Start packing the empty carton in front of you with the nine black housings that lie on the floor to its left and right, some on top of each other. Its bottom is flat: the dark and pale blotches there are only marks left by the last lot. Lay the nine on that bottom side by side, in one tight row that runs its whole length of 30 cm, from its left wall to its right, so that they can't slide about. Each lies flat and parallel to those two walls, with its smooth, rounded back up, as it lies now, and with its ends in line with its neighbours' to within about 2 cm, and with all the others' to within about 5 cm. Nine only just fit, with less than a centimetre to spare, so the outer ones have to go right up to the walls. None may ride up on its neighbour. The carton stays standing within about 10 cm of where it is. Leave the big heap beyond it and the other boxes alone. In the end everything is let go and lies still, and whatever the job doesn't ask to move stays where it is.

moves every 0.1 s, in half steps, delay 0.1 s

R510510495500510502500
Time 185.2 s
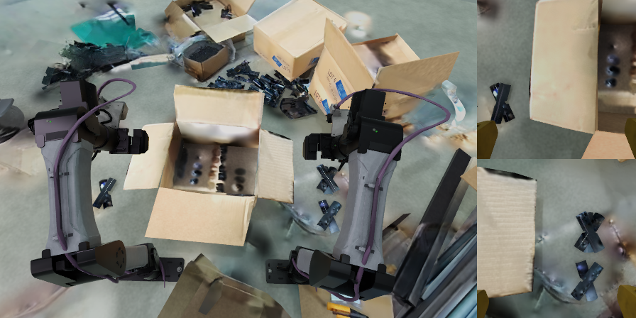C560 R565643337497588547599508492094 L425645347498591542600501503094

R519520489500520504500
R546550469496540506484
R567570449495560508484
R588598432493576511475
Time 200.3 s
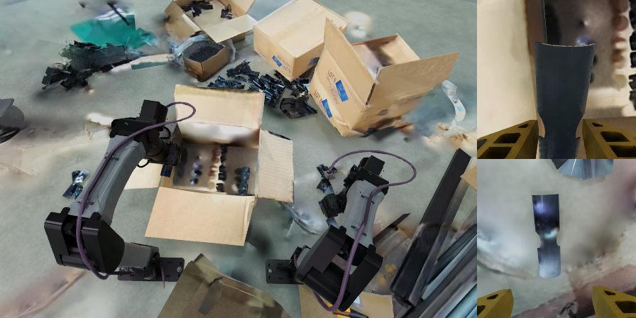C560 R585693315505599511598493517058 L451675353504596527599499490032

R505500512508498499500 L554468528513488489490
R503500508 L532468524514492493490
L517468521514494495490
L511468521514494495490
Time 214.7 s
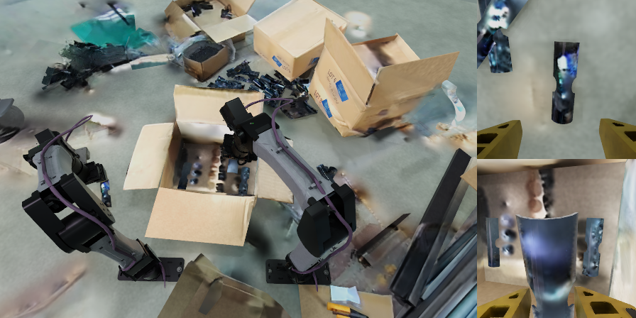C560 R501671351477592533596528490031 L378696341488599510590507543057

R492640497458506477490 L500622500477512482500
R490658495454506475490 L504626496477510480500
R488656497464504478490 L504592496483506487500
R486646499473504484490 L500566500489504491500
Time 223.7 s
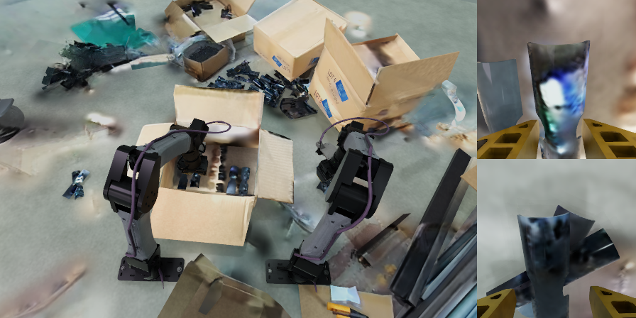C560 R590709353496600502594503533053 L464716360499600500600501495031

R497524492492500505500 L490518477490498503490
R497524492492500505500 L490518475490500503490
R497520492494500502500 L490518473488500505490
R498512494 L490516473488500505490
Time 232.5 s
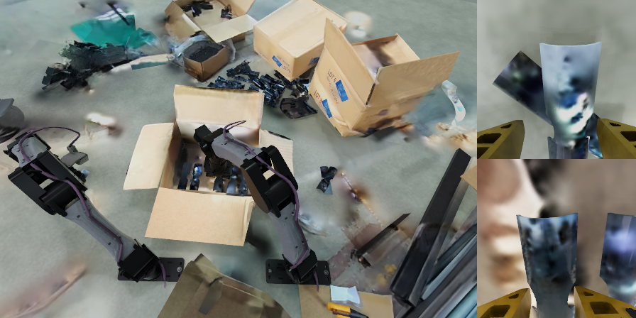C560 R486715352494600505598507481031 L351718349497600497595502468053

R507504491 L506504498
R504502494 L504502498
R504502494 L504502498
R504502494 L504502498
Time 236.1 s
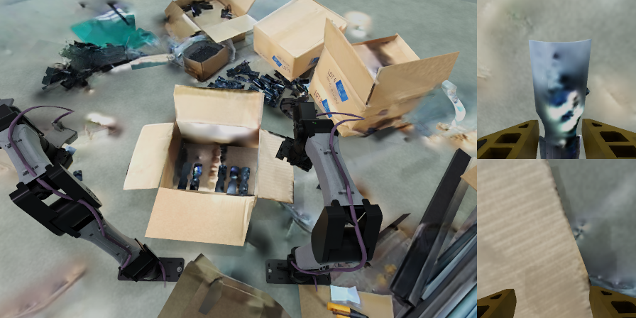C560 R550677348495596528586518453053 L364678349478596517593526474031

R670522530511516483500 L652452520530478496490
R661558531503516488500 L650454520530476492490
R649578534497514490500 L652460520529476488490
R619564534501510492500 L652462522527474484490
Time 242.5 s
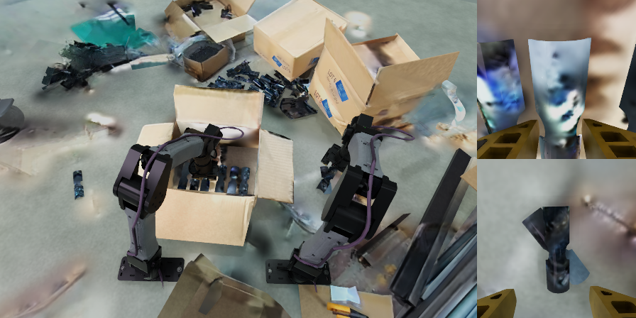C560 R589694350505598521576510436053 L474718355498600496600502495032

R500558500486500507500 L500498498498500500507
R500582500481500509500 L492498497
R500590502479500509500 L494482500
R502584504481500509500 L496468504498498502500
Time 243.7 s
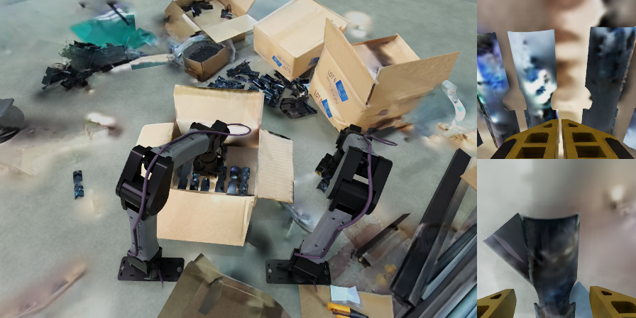C560 R589714350497600505576505435053 L479712354496600495600503493002

R498508494 L513536513
R498508494 L509536507
R495508492 L509524507502500498500
R496506494 L511514509
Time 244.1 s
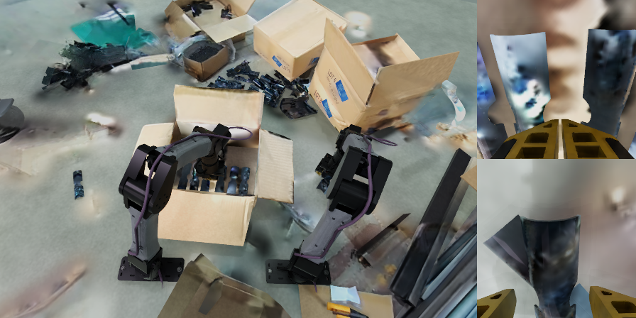C560 R589715350497600505576505435053 L479717354496600495600503493002

R498504496 L511510509
L511506509
L511506509
L509506507
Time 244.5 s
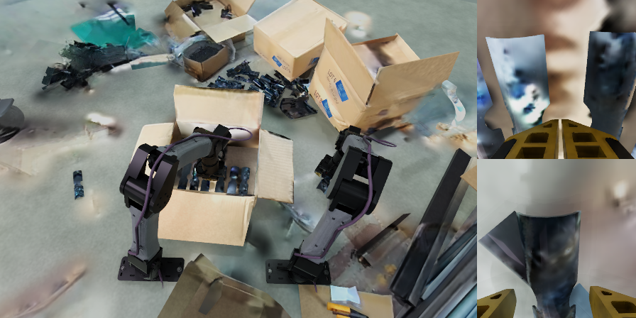C560 R589715350497600504576505435053 L479717354496600495600503493002

L509506507
L508504505
L506504504
L504502502
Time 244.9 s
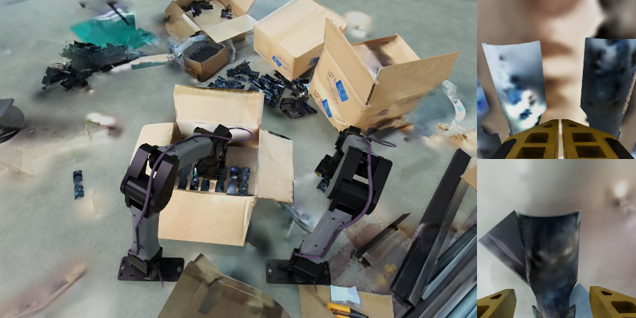C560 R589715350497600504576505435053 L480718355497600496600503493002

hold
hold
hold
hold
R500500500498500500468 L502500500500500498518
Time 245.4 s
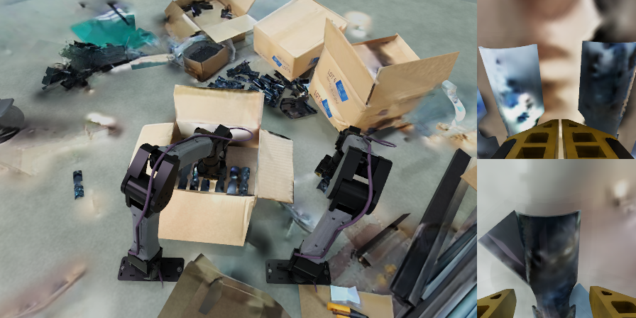C560 R589715350497600504576505435053 L480718355497600497600503493002

R500500500498500500468 L502500500500500498518
R500500502498500500482 L506500500500500500530
R500502500498500500490 L508502499502500500521
R500502500500502500490 L508504497500500500531
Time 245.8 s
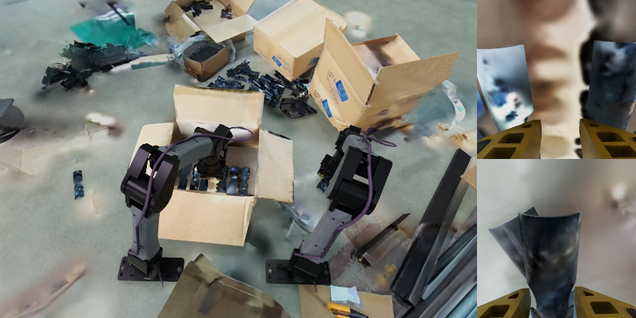C560 R589715350497600504576505435032 L481718355498600497600502493033

R500502500500502500490 L504504498500500500521
L502506498500500502531
L500508496500500502521
L496508496498500502520
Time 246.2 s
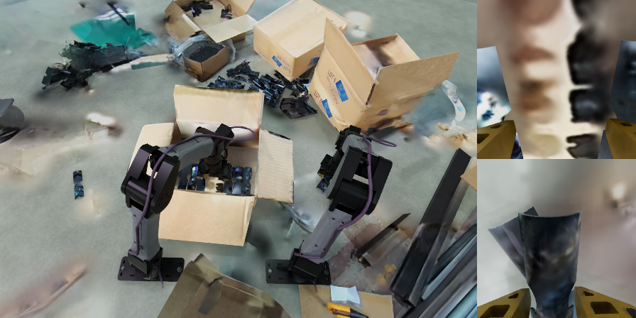C560 R589715350497600504576505435032 L483717355499600498600500493072

L492510497498500504509
L492510497498500502506
L496510494
L496512494
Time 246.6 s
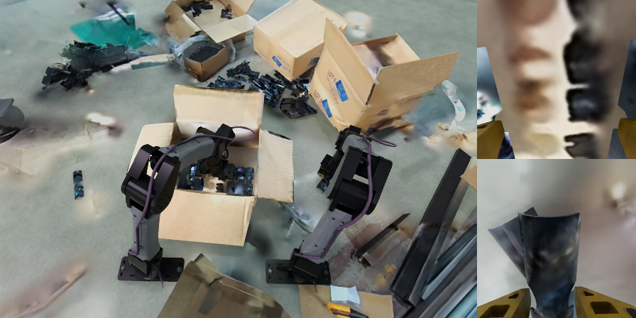C560 R589715350497600504576505435032 L483717355499600499600501492085

L496510494
L496510494498500502509
L496510494496500502509
R500488498 L496512494496500502506
R500476496502500500490 L496512494
R498440498510500495490 L496510494496500500466
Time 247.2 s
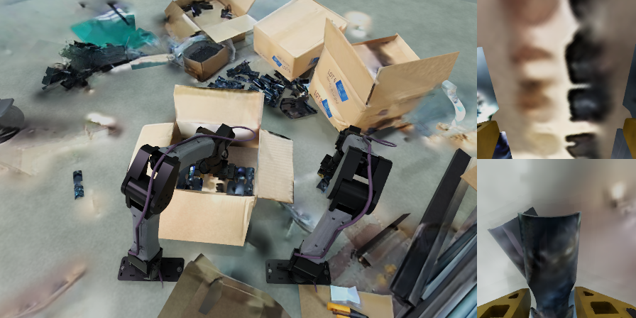C560 R589715350497600504576505435032 L483716355498600499600501493092

R496404496518498493490 L496510494496500500466
R478354498529496488490 L500484500500500498481
R464316498539494483490 L503450508508500495500
R424308497541486485490 L503408508516500493500
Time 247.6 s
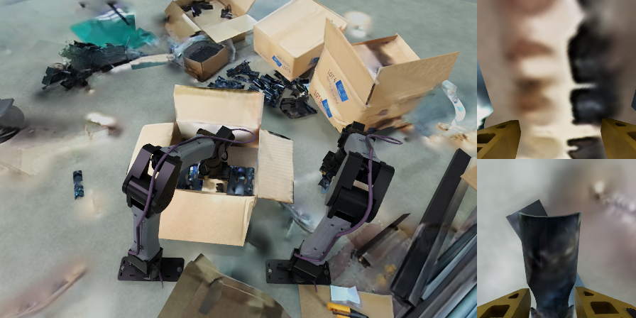C560 R589704350501599512575507434032 L483719354498600497600502493059

R389320496539480487490 L501368508523500488500
R357356494534474496490 L499318510533502482500
R345382493528472500490 L497290512541502477500
R339418491520472505490 L473296512543500479500
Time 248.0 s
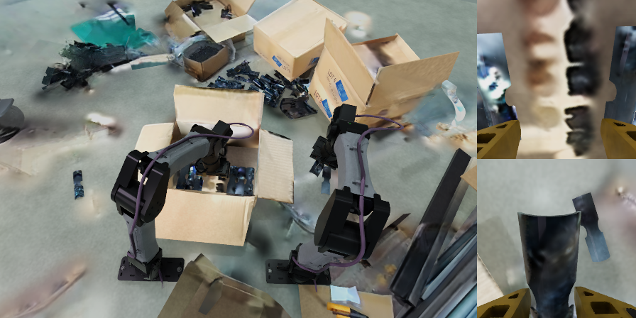C560 R571679351504595532583515446032 L483705354503600504600498492059

R339444493517472509490 L447316510539498483500
R339460495513472511490 L400358505532492492500
R341466495511472511490 L372386503528490498500
R339466495509472511490 L347420496522490504500
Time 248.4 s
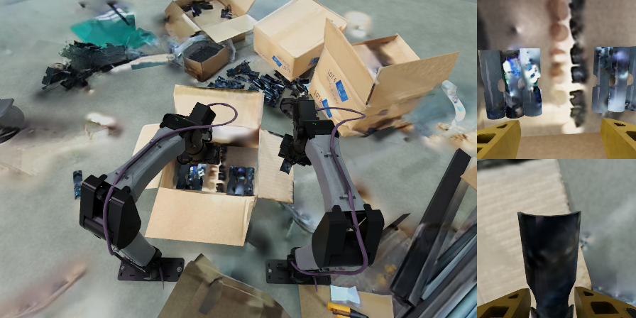C560 R543674350493594535591520463032 L473681356510597521600491496059

R340466499509472511490 L339448489517490511500
R348470502509474511490 L337464485511490513500
R356472502507474510490 L339468487511490515500
R386470504509478509490 L339466489511492517500
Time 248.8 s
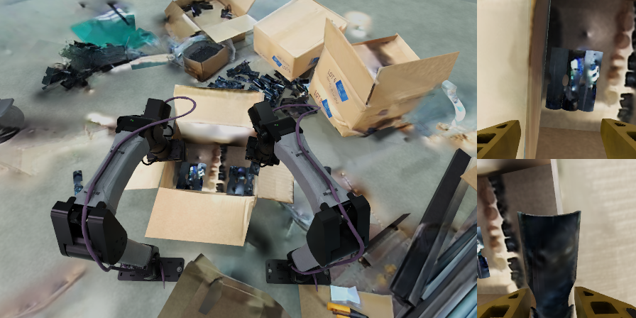C560 R516674349483593531595524480032 L446677356503597526599495509059

R408468508511482507490 L339462489511492519500
R448468508511490507490 L339462489511492519500
R470468508510494505490 L339462491509492519500
R487468509510496505490 L337462493507492520500
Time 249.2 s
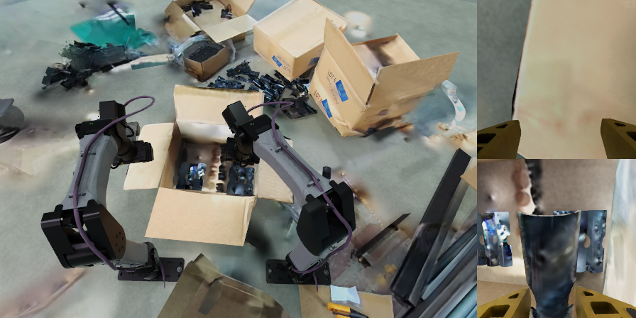C560 R503674349479593529596525488032 L418678354493597525598502521059

R488466507512496505490 L336462501507492520500
R490468507510496505490 L334464503505490518500
R490468507510496505490 L334466505505490518500
R490468507510496505490 L334488505501488514500
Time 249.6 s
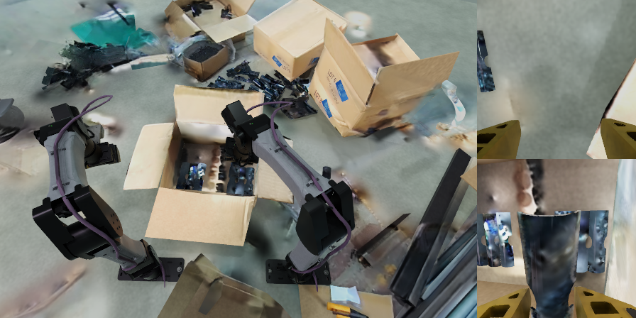C560 R503674349479593529596526487032 L390679352486597520594507532059

R490468507510496503490 L334512501497488508500
R492472505510496503490 L344542501492488503500
R496480502508496503490 L352560500490490499500
R502486500506498502490 L384548502492494499500
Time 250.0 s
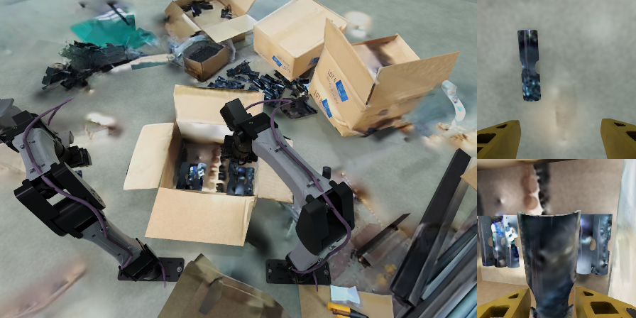C560 R501672350477592531596527489032 L364689350486598511590508542059

R502486500506498502490 L406528504496496500500
R502490500 L442494508502498506500
R502496502 L464470508507500510500
L480460505507502510500
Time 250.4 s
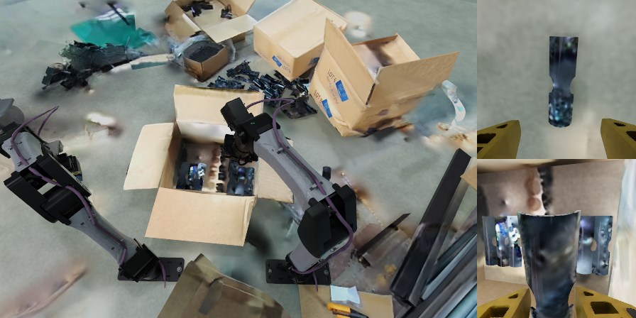C560 R501670350476591533595529490032 L351700350490599505589507546059

R502506502 L482460507507502510500
R502506500 L482460507507502510500
R502506500 L482460507507502510500
R504506500 L482460507507502510500
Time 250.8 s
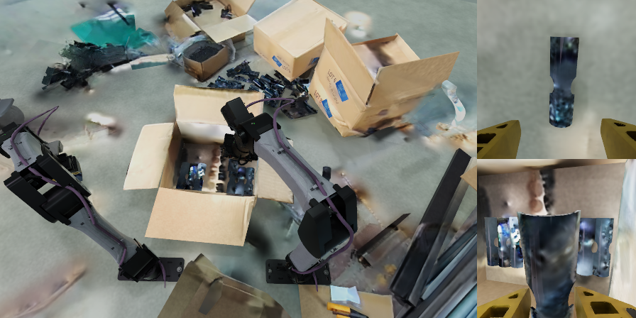C560 R501670350476591534595529491032 L351700350490599505589507546059

R502506500 L486466505507502508500
R502504500 L492476499
L498482496
L500484498
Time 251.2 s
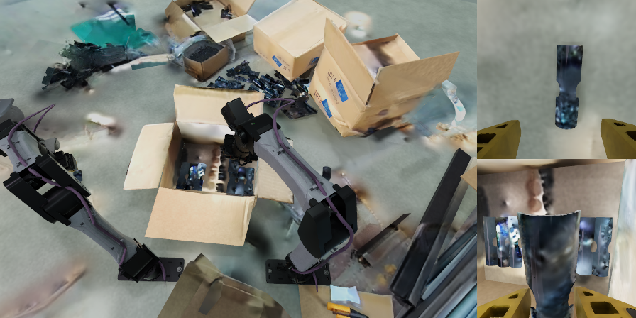C560 R501670350476591533595528491032 L349698351487599507589508545059

L500484502
L500484502
L500486502
L500492502
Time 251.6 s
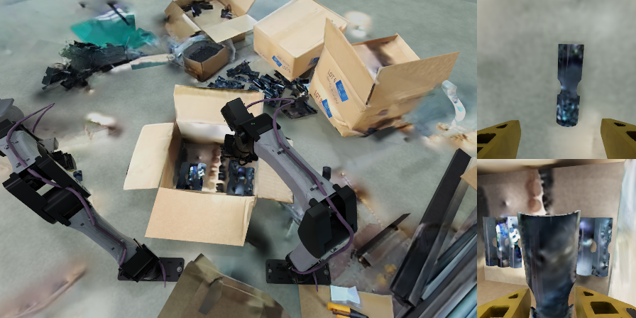C560 R501670350476591533595528491031 L349696351487599508589509545059

hold
hold
L500504500
hold
L500504500
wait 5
R496516498494502498490
R492528497490504497490
R476564498477506490490
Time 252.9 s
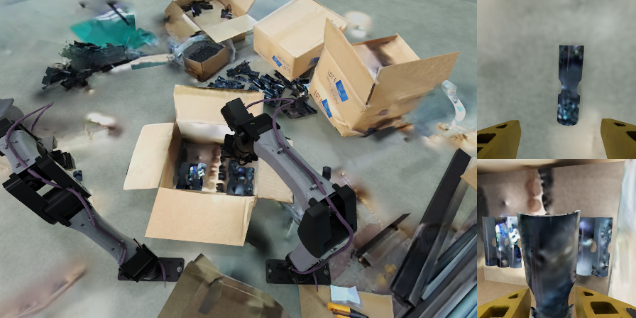C560 R501671350477592533596528490031 L348695351486599508589509545059

R462590495469506486490
R444624498461506481490
R438640498460508479490
R444640502469508482490
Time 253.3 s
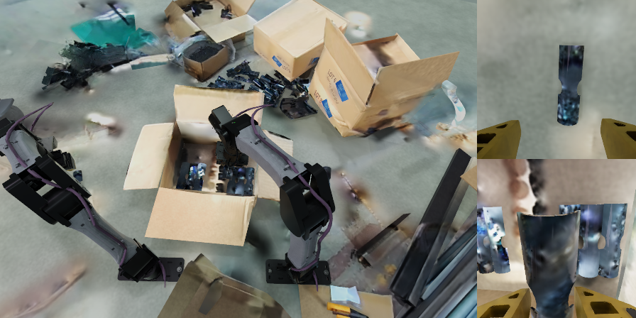C560 R495688351486598517597517485031 L348695351486599508589509545059

R454636501477506486490
R472606500487504493490
R478580506
R486548503500502500490
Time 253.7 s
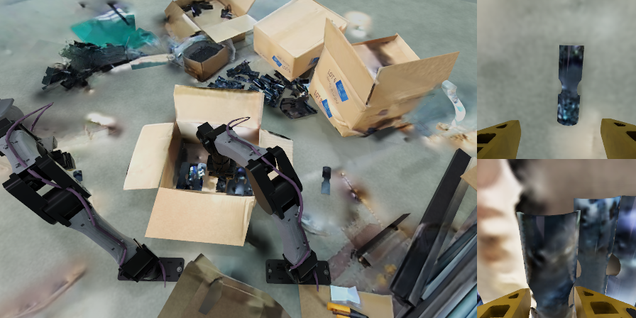C560 R489710351495600502598505481031 L348695351486599508589509545059

R494534494
R499524490
R501516486494500496490
R501512488494500496490
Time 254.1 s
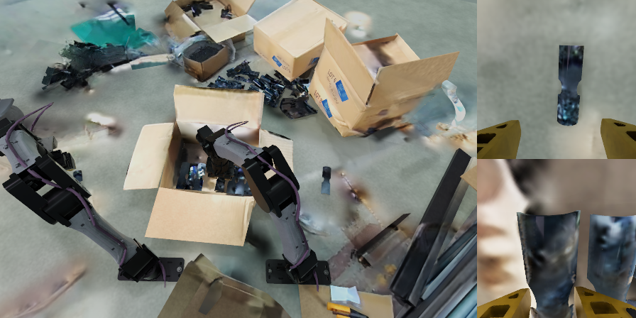C560 R488715352494600504598506481031 L349695351486599508589509545059

R501510488496500496490
R499506490
R499504490
R501504490
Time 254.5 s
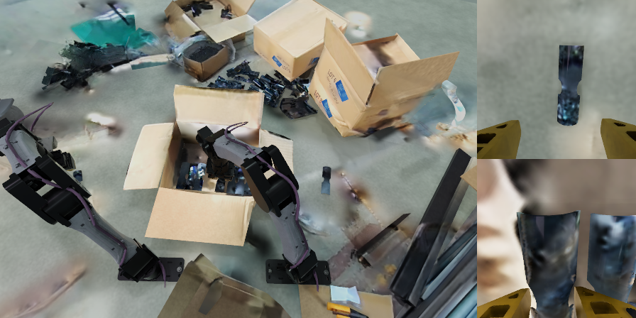C560 R488715351495600503598506481031 L348695351486599508589509545059

R501504492
R504504494
R506504494
R504502496
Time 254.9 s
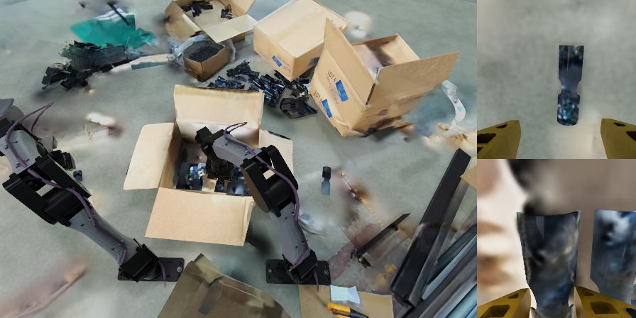C560 R488716351495600503598505481031 L348695351486599508589509545059

R504502496
R504502496
R504502496
R504502496
R504502496
R504502496
R504502498
R502502498
hold
R502502498
hold
R502502498
R502500498498500500514 L502512502498502498500
R502500498498500500511 L502526500496502496500
R502500498498500500507 L506560500489506489500
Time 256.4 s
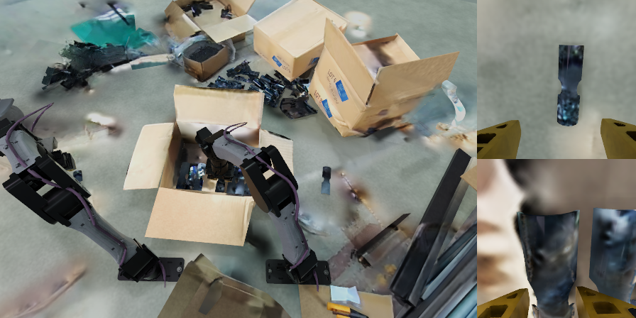C560 R488716351495600503598505481038 L349696351486599508589509545059

R506500498 L510590497485508485500
R504482500500500502500 L512606497481508481500
R500464502504500504500 L512604497483506481500
R498422502513500509500 L504572502489504489500
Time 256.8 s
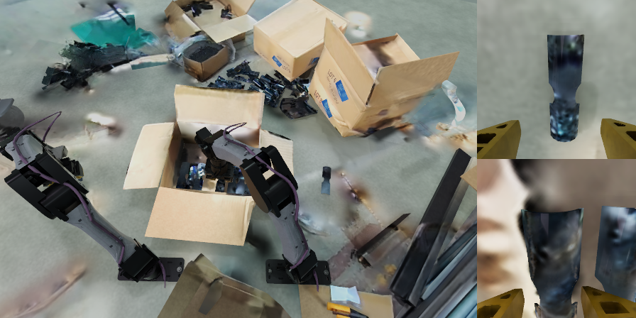C560 R488716351495600503598505481041 L350711349496600499591504542059

R498380502519500517500 L499542508496504496500
R499330510532498526500 L493514513
R492298523542498533500 L491504515504502506500
R514304523546494531500 L493504513
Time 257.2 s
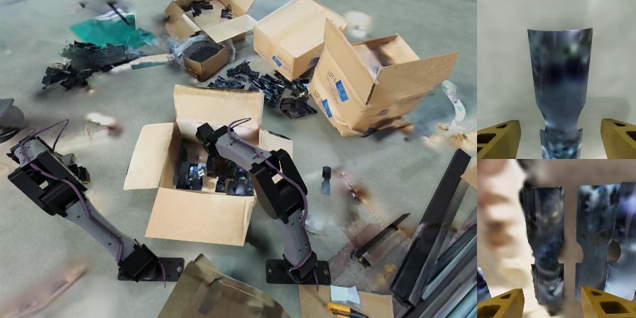C560 R489703348492599507598510482041 L351720348501600495591501541059

R540326523544492527500 L497504510
R584366526539490517500 L500504506
R616398524535490508500 L502504504
R638432521530488498506 L504504504
